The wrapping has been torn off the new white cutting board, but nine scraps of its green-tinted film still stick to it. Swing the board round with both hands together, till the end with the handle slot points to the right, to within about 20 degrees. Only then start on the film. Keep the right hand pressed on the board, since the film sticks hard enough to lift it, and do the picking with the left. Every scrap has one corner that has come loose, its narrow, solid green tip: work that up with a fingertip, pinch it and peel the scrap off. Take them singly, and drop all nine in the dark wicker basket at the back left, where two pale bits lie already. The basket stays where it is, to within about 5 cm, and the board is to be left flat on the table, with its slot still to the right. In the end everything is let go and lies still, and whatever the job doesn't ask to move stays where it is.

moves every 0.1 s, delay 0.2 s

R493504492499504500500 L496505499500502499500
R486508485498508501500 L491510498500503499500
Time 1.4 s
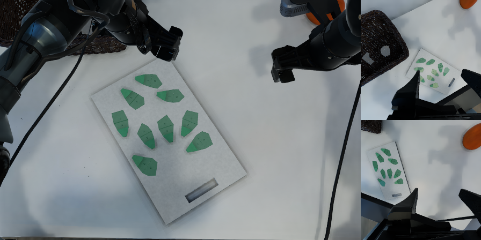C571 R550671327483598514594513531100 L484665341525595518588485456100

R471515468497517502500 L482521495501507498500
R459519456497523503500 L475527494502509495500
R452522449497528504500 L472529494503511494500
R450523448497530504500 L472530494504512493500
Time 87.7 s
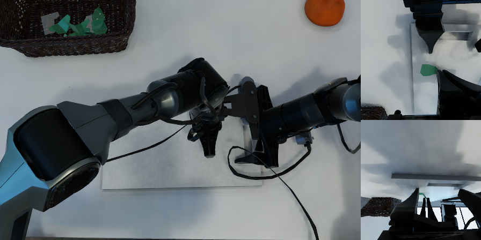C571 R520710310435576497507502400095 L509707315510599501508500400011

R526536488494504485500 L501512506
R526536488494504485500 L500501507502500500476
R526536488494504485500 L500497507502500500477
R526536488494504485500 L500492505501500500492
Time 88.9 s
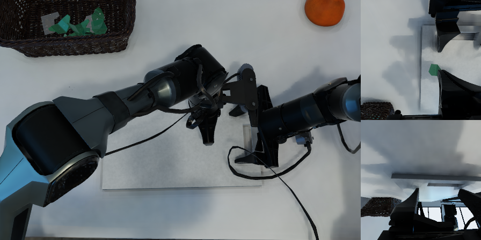C571 R520710310435576497507502400095 L509702320510599503508503400002

R526536488494504485500 L453438544517499500500
R526536488494504485500 L446447547517499501500
R526536488494504485500 L443454547516500502500
R526536488494504485500 L439465547514500502500
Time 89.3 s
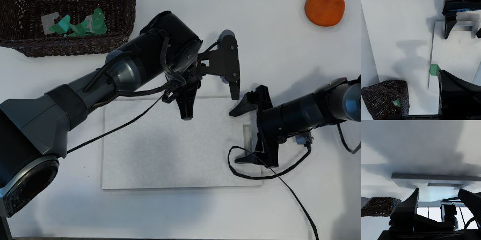C571 R520710310435576497507502400095 L498683330512598515509514401002

R526536488494504485500 L437472548513500502500
R526536488494504485500 L437480550513500501500
R526536488494504485500 L436484551513501501500
R526536488494504485500 L437493551512501500500
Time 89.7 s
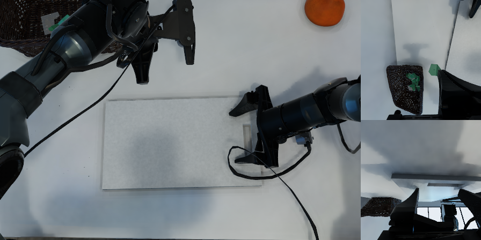C571 R520710310435576497507502400095 L479674346510596527510526404002

R526536488494504485500 L439501549511501500500
R526536488494504485500 L449512543508500500500
R526536488494504485500 L458521537506500500500
R526536488494504485500 L471519528504500500500
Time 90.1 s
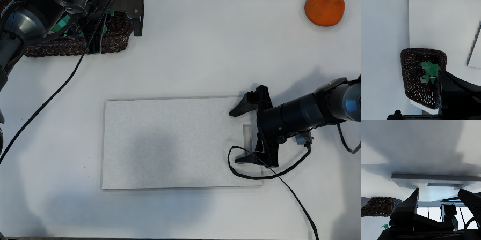C571 R520710310435576497507502400095 L458675362510593536509535407002

R526536488494504485500 L481513521504501499500
R526536488494504485500 L490503514504501499500
R526536488494504485500 L496496511504500499500
R526536488494505485500 L498493508504499500500
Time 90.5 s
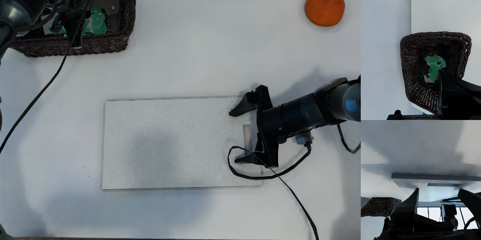C571 R520710310435576497507502400095 L449684369510593537509536407002

R526536488494504485500 L498493507503499500500
R526536488494504485500 L499493506503499500500
R526536488494504485500 L498493506503499500500
R526536488494504485500 L499493506503499500500
R526536488494504485500 L498494505
R526536488494504485500 L499495503
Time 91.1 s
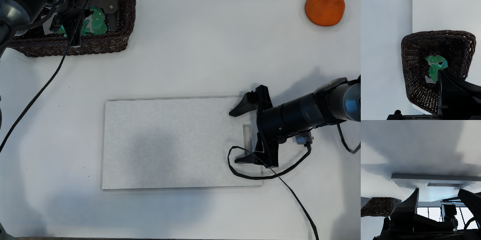C571 R520710310435576497507502400095 L448684370511592538509537407002

R526536488494504485500 L499497502
R526536488494504485500 L499498501
R526536488494505485500
R526536488494504485500
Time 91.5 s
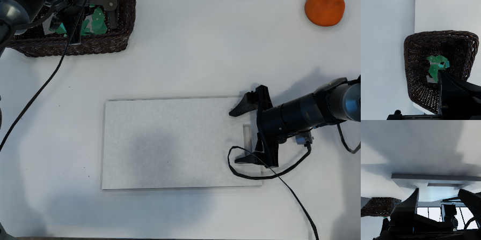C571 R520710310435576497507502400095 L448683371511591539509538408002

R526536488494504485500
R520526492496504488500 L500499499500500500540
R514516496497504492500 L500499498500500500540
R508507499498504495500 L499495495500500500540
R501496504499504499500 L499492492500500500521
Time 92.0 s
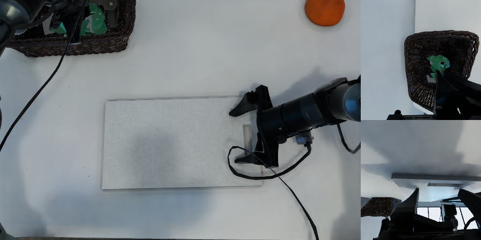C571 R520710310435576497507502400095 L448683371511591539509539408024

R506486503499503499500 L498486485500500500507
R510476502 L497483478
R512469502 L496480473
R511466501 L496479470
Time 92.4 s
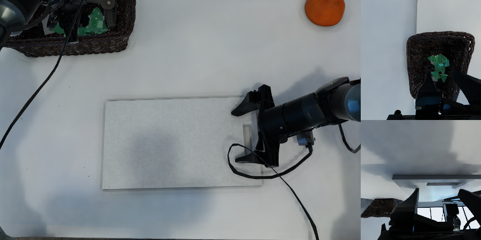C571 R522708310436577497503499400095 L448679370511590542510541409054

R508472501 L496483472497500500500
R506477503 L497487475497500500500
R503486504 L499495482497501500500
R502492504 L500500487497501500500
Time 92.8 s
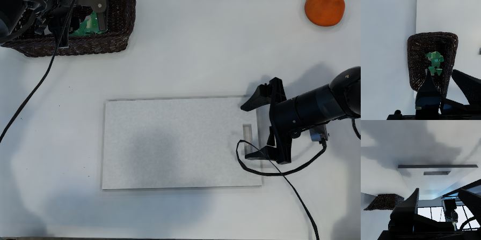C571 R525699310436577497503498400095 L446671363511590543510542410054

R500495504 L500504491497501500500
R500496505 L500505492497501500500
R500496505 L501504493497501500500
R500496505 L501504493497501500500
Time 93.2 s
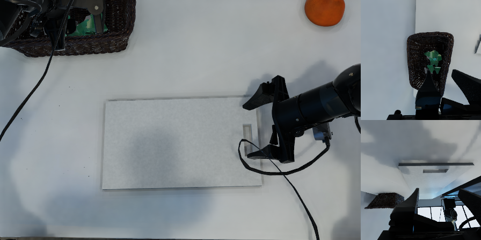C571 R525697309436577496503497400095 L446669361511590542510542410054

R500496504 L501503494
R500498502 L501502496
L501501498
hold
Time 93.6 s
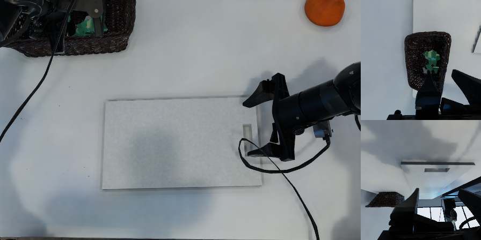C571 R526696310436577497504499400095 L446670359511591540509540409054

hold
hold
hold
hold
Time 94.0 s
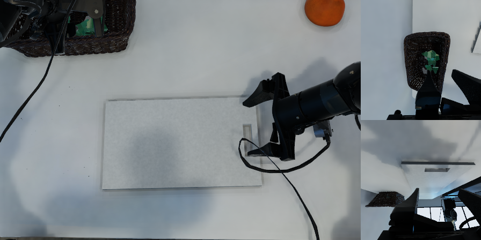C571 R526696310436577497504500400095 L446670359511591540509539408054

hold
hold
hold
hold
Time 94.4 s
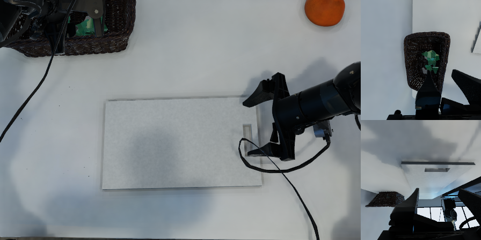C571 R526696310436577497504500400095 L446670359511591540509539408054

hold
hold
hold
hold
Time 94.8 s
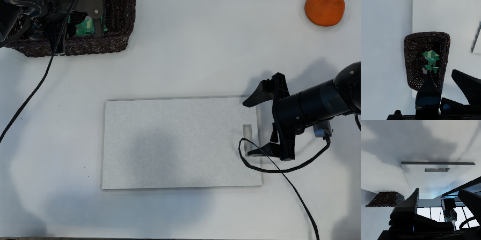C571 R526696310436577497504500400095 L446670359511591540509539408054

done
